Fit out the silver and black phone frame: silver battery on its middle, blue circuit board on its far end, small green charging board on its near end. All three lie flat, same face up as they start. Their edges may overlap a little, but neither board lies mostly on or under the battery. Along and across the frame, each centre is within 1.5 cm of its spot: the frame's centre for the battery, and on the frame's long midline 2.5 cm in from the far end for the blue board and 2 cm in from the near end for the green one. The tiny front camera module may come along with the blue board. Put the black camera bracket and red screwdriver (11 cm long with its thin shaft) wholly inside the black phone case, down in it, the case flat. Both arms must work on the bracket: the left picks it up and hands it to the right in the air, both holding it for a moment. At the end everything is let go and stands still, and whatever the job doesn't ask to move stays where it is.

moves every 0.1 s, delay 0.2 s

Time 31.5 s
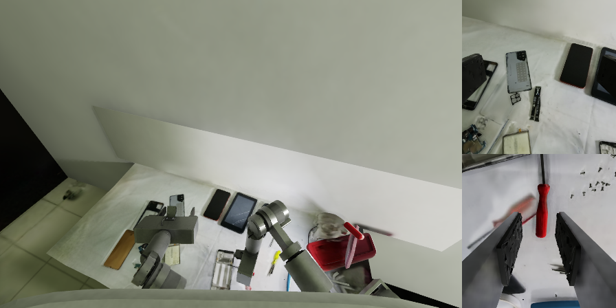C544 R520723323499600499534501594027e574657269 L457678357500557582600500499094e427665228 E500543

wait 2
R502506501
R503513501
R502516501
R501515501
R501511500
R501507500e506500504
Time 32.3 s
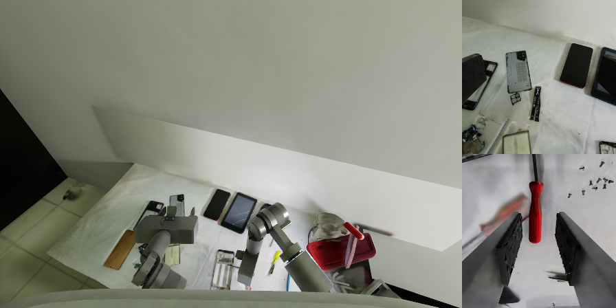C544 R521728324500600500535500594027e575657269 L457678357500557582600500499094e427665228 E500543

R500504500500500500481e505500505
R500501500500500499481
R499500500500500500494
hold
hold
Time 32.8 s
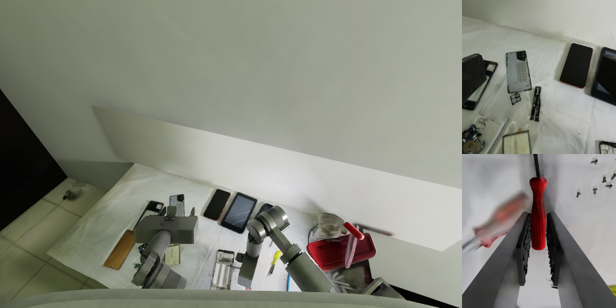C544 R522731323500600500535500594012e577658269 L457678357500557582600500499094e427665228 E500543

hold
R500500500500500500504
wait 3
R500491500
R500482500
R502474507500508500500
R504469513500515500500
R507477522501524500500
R508487528500531500500e496491517
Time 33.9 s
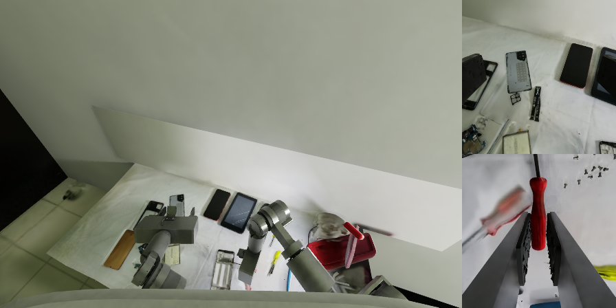C544 R523724325501600499542501591012e576657271 L457678357500557582600500499094e427665228 E500543

R510495531500534500500e497490519
R511498533500535500500
R511499532500535500500
R510499532500535500500
R509499532500535500500
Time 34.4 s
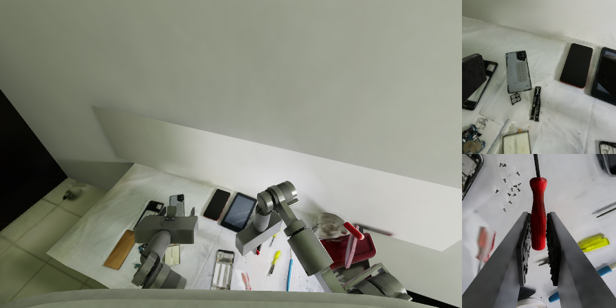C544 R528718340501600499587500550012e573652279 L457678357500557582600500499094e427665228 E500543

R510499532500535500500
R510499532500534500500e501484524
R510499532500534500500e502482526
R509500529500530500500
R508502526500527500500
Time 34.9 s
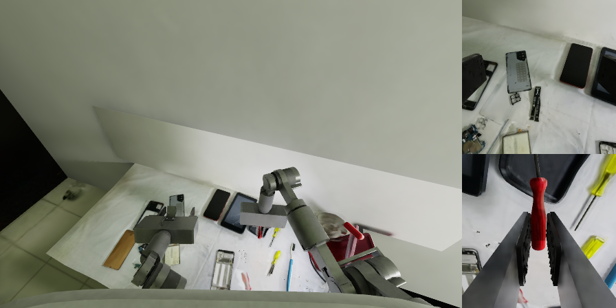C544 R533718357500600499599500485012e570644289 L457678357500557582600500500094e427665228 E500543

R506506521500521500500
R505510516500516500500
R502511509501509500500
R500511503
R500506501
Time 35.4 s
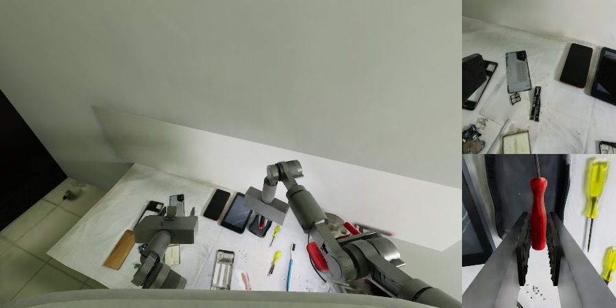C544 R537722368500600499584500446012e570637298 L457678357500557582600500499094e427665228 E500543

Re504499504
hold
hold
hold
hold
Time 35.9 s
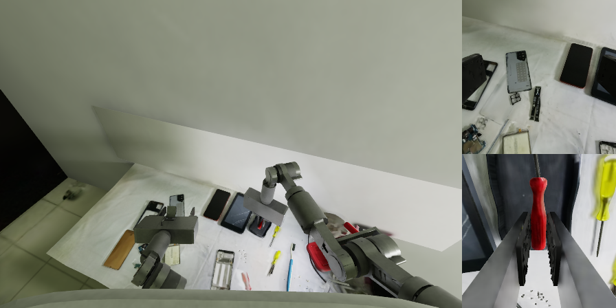C544 R536724368499600500584501446012e571636299 L457678357500557582600500499094e427665228 E500543

hold
hold
R502505499499501500500
R503510499
R503512499
R501511499
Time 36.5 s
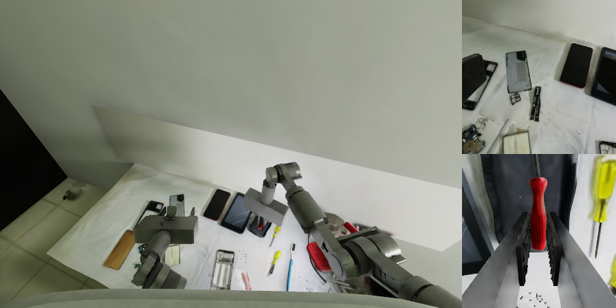C544 R537725368500600499584500445012e571636299 L457678357500557582600500499094e427665228 E500543

R500508500
R500506500
R500503500500500500514
R500501500500500500510
hold
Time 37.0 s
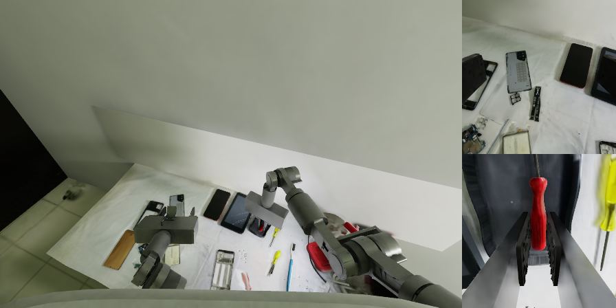C544 R537730368500600499584499445015e571636299 L457678357500557582600500499094e427665228 E500543

hold
hold
hold
R500491500 L495505496497499500465
R500482500 L490510492494498500465
R500470496 L480521485487497499484e482505517
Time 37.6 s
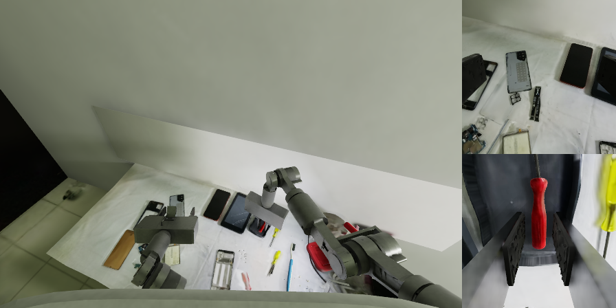C544 R537729367500600499584499445022e571636299 L457679357500558581600501500085e426665228 E500543

R500460492 L471529480482496498500e474506525
R501466487 L464533477478496498500
R501474484 L463537473476495497500
R500485485 L462537472476494497500e477502527
R500491489 L461538472475495497500e469502530
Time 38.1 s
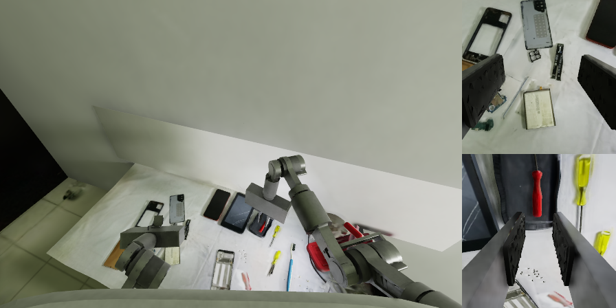C544 R537712364499600499584500445022e572639296 L443693346497580559600499506061e420666236 E500543

R500496494e509504500 L459536474476496498500
Re509501504 L463535474476495498500
R502500501 L468532477479495498500
L472528481483496498500e479498517
L480525486487497498500e479498511
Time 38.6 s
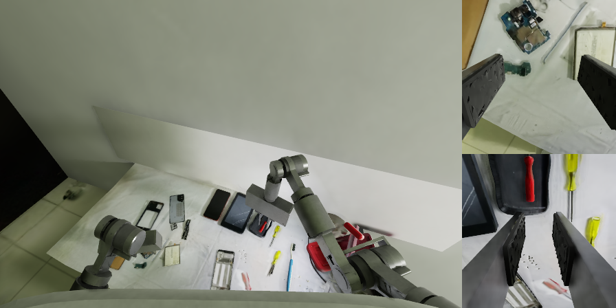C544 R537709360499600499584500445022e574642294 L424712331498598518599499517061e411666248 E500543

L485522491491498499500
L493516496496499500500
L497512499
Re506500503 L499506500
Re506500503
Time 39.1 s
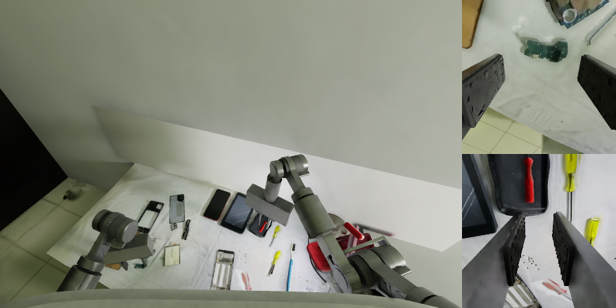C544 R537709360499600499584500445022e574642294 L416724326499600501598500521061e404666252 E500543

hold
hold
hold
hold
L502506502500501499500
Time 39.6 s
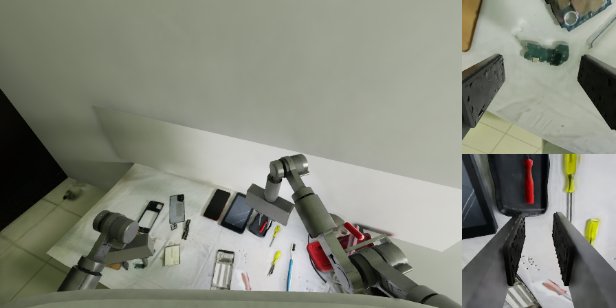C544 R537709361500600500583500445022e575642295 L416725326499600501598501521061e404666252 E500543

L503512503
L502511503
L501508503499501500500
L501504502
hold
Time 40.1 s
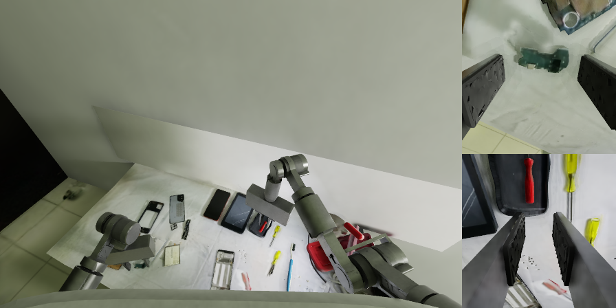C544 R537709360500600500584500445022e575642295 L416729327500600500598500520061e404666252 E500543

hold
hold
L499502500
L499503500
L500502500
L501502500
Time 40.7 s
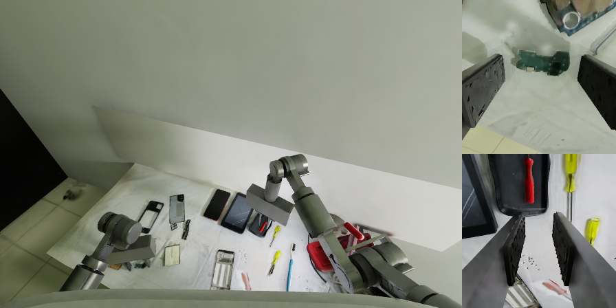C544 R537709360500600500584500445022e575642295 L416730327500600500598500519061e404665253 E500543

L500503500
L500503500e494500498
L500503499e493500498
L499503500
L500502500
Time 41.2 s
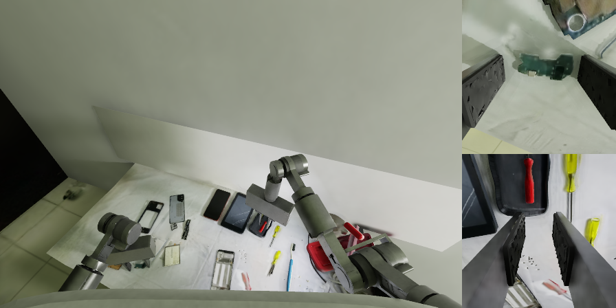C544 R537709360500600500584500445022e575642295 L416731328500600500598500520061e403665253 E500543

L500500500
hold
L500500499
L500499499
hold
L500499500500500500460
L500499500500500500460
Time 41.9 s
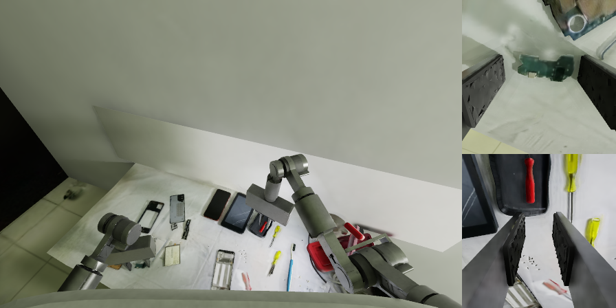C544 R537709360500600500584500445022e575642295 L416731328500600500598500519060e402665253 E500543

L500499500500500500460
L500500500500500500460
L500500500500500500460
hold
hold
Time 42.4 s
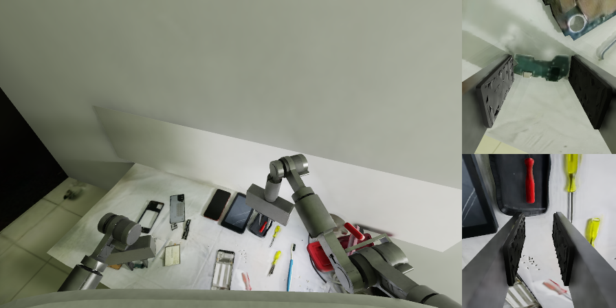C544 R537709360500600500584500445022e575642295 L416731328500600500598500519045e402665253 E500543

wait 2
L501491499
L502482499
L516479497500502500490
L529479495500504500490
L548488490500505500490
L559497487500506500490
L564500486500508499490e522499500
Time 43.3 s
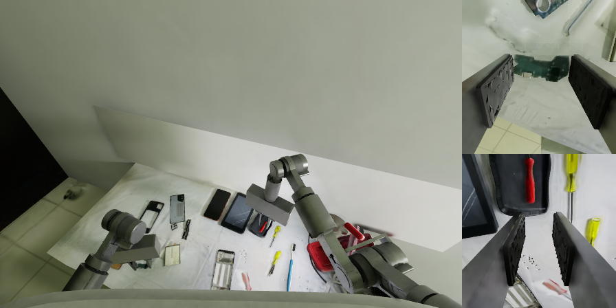C544 R537709360500600500584500445022e575642295 L424723325499600499599501516045e407665254 E500543

L564499486500508500490e519498503
L564500486500508500490
L564500486500507500490
L563499486500507500490e523494510
L563499487500507499490e519493515
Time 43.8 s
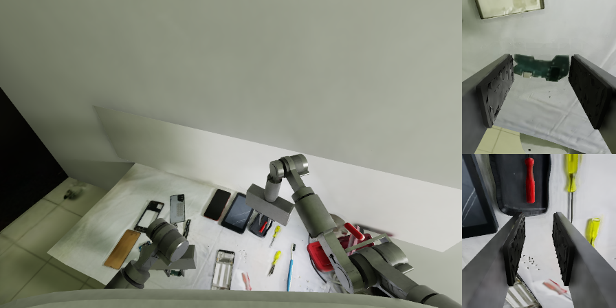C544 R537709360500600500584500445022e575642295 L458723318500600500600500502045e421664254 E500543

L555500490501507500490
L550499490501506500490
L540502492500504500490e516492511
L532505493500503500490e509493514
L517507497
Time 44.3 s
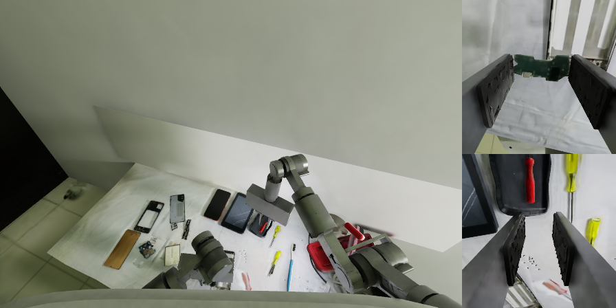C544 R537709360500600500584500445022e575642295 L488723311500600500600500491045e434660258 E500543

L507509499
L502506500
hold
hold
hold
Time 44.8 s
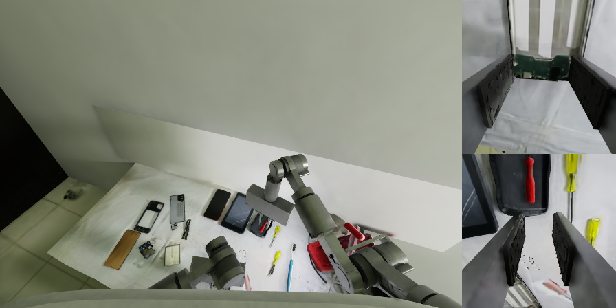C544 R537709360500600500584500445022e575642295 L494726310499600500599501489045e436659261 E500543

L501504498
L503508497499501499490
L502507498
L501506500
L500504500500500500514e495500506
L500501500500500500510e494500507
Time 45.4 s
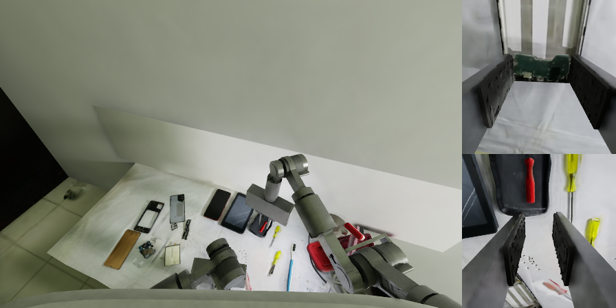C544 R537709360500600500584500445022e575642295 L495729310500600500599500488045e435659261 E500543

L499500501501500500505
hold
hold
hold
hold
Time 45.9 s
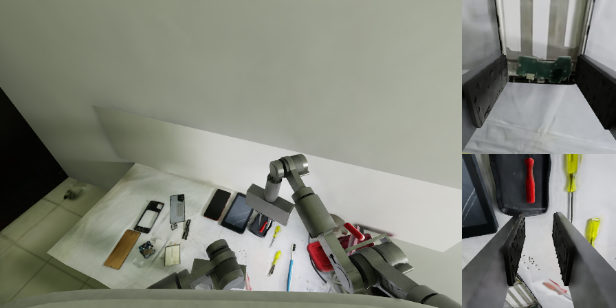C544 R537709360500600500584500445022e575642295 L495730310500600500599500488055e433659263 E500543

L498491501
L497483501500501500500
L479483509500507500500
L462486516500513501500
L446494521500516501529
L439499524500518500529
L435501526500519500511
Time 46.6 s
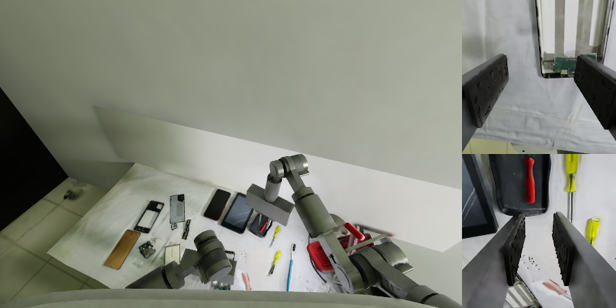C544 R537709360500600500584500445022e575642295 L484723314500600500597500474063e425660267 E500543

L435500526500519501500
L435500526501519501500e449495511
L436500526501519500500e449493508
L437500525500518500500
L436499527500518501500
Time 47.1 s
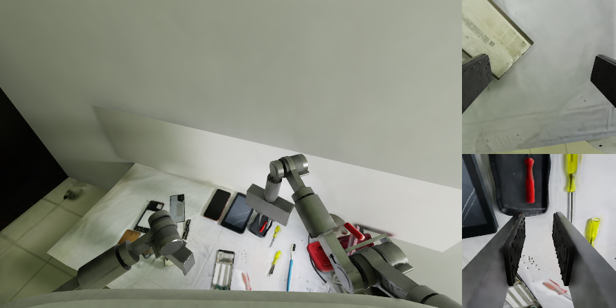C544 R537709360500600500584500445022e575642295 L451723327500600500580500441083e396658276 E500543

L442500524500517501500
L448500521501515500500
L460506516500511500500
L469512512500508500500
L484513506500504500500
